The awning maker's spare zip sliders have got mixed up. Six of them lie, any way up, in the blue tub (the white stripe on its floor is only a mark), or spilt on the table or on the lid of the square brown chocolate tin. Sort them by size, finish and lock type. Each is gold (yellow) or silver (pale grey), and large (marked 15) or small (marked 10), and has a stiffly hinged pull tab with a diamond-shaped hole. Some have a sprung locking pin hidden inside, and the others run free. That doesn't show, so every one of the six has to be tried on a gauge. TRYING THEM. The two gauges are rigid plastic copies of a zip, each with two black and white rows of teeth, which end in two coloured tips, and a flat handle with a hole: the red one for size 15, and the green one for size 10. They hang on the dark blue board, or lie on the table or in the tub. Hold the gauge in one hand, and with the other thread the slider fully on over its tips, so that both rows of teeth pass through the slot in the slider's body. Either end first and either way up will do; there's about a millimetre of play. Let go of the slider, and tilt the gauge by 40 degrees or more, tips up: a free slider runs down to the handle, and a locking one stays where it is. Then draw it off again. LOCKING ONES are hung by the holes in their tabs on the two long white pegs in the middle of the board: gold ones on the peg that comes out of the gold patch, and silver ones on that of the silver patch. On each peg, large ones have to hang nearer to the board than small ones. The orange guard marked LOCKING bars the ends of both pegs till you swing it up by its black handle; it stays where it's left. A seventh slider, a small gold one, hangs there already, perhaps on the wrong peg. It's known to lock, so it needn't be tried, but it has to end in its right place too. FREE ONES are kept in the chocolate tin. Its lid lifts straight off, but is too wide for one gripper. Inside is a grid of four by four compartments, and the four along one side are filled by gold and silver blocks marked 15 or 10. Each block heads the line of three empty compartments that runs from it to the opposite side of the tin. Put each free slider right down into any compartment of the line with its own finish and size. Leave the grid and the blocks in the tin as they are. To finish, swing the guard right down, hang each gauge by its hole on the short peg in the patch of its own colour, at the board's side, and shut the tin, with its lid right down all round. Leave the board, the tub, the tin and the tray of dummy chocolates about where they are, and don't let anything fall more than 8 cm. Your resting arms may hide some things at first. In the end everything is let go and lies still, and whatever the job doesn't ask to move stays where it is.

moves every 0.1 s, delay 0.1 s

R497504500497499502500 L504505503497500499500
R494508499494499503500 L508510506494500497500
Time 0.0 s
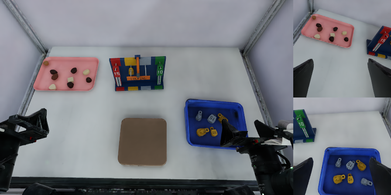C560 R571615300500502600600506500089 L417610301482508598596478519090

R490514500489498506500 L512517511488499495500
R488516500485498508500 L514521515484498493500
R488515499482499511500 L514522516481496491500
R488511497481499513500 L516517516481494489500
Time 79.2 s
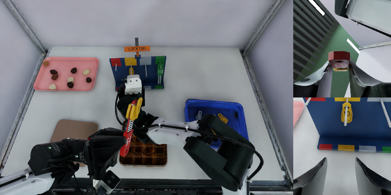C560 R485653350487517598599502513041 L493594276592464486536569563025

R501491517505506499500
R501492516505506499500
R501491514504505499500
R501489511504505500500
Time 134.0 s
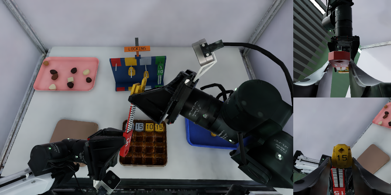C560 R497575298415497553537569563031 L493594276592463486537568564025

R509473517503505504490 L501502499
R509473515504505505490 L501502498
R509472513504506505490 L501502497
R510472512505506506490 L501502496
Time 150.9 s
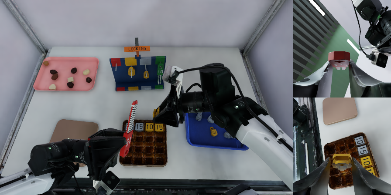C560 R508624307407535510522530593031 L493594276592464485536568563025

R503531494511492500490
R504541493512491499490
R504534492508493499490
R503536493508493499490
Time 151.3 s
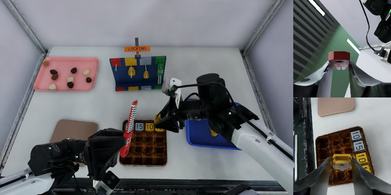C560 R509634306407536509517521596031 L493594276592464485536568563025

R502539494509492499490
R503546494509491499490
R503541493506493499490
R502534494506493499490
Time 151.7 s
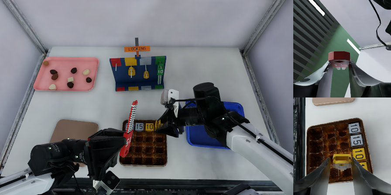C560 R510644305408539507512513598031 L493594276592464485536568563025

R501526494507493500490
R500525494507493500490
R501526492504494500490
R501523491503495500490
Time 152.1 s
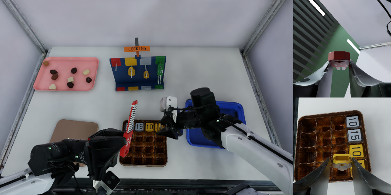C560 R511652306408540505508505600031 L493594276592464485536568563025

R501519491502495500490
R501517490502496500490
R501517490501496500490
R501518489500496500490
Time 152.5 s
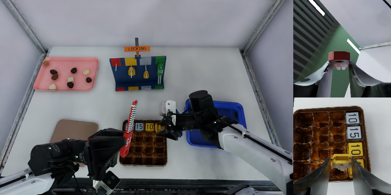C560 R511655306409540505506501600031 L493594276592464485536568563025

R501518489499496500490
R501515489499496500490
R501512489498497500490
R501509489498497500490
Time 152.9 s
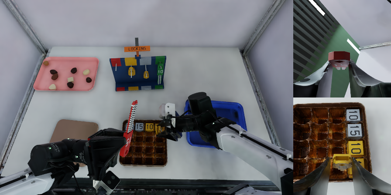C560 R511658306409541504504499600031 L493594276592464485536568563025

R501508489497498500490
R501509488497498500490
R501509488496498500490
R500508489496498501490
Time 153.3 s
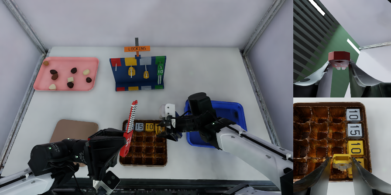C560 R512659306409541504504498600031 L493594276592464485536568563025

R499503493498498501490
R499501496
R499500498
hold
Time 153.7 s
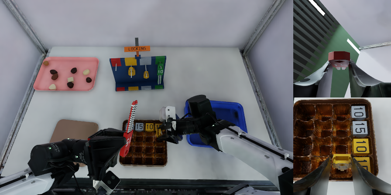C560 R512660304409541502503500600031 L493594276592464485536568563025

hold
hold
R500503500
R501506499
R501508499
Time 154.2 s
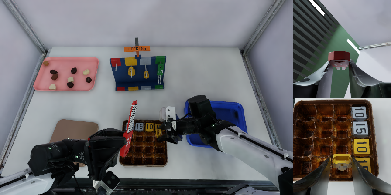C560 R512660303409540502502500600031 L493594276592464485536568563025

R501508499
R500508500
R499508501
R499506501
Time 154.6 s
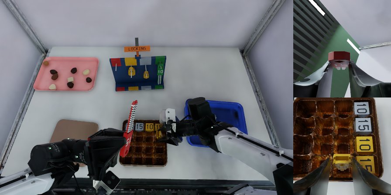C560 R512663303409541501502501600031 L493594276592464485536568563025

R499506502
R499506502
R499506502
R500506501
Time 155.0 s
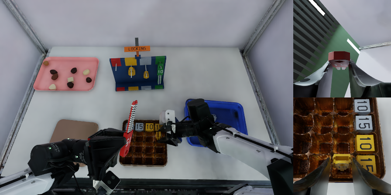C560 R512666303409541502502501600031 L493594276592464485536568563025

R499504501
R499502501
hold
R500500501500500500514
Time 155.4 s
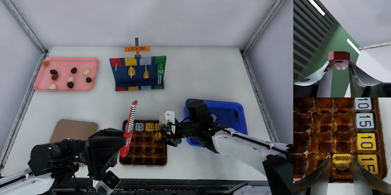C560 R512667303409541502502501600031 L493594276592464485536568563025

R500500501500500500511
R500500501500500500509
hold
hold
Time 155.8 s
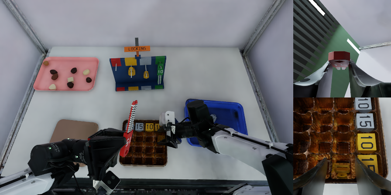C560 R512667303409540501502501600041 L493594276592464485536568563025

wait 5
R500489501
R500479501
R499470503501505501500
R498460507503511502500
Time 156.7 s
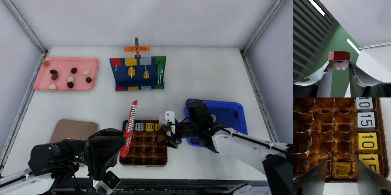C560 R512667302409541501502502600041 L493594276592464485536568563025

R496462514504519503500
R496469520502525503500
R495481526501529503500
R497487530501532504500
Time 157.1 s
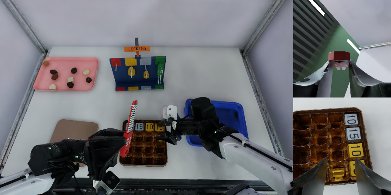C560 R510656305408537514513497599041 L493594276592464485536568563025

R497487536503534505500
R497484540505535506500
R497482544506536507500
R498484545506537507500
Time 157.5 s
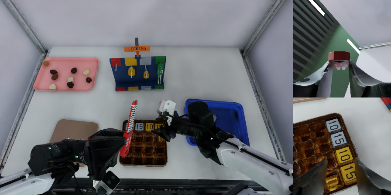C560 R508654312414535536537496593041 L493594276592464485536568563025

R499488546505537507500
R500487548505537507500
R500483550507537508500
R499477553509538510500
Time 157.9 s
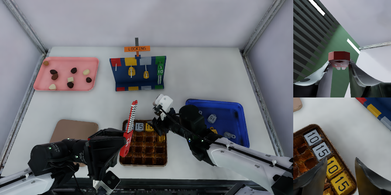C560 R506656321426534558560495580041 L493594276592464485536568563025

R498472554511538511500
R499472554511538511500
R500473553511538511500
R501473552511538511500
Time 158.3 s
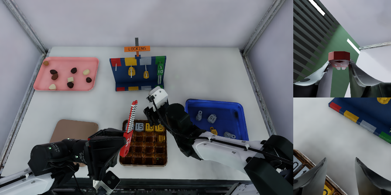C560 R503656333444530578580493560041 L493594276592464485536568563025

R503475549511536511500
R505477543510533511500
R507478537509530510500
R507479530508526509500
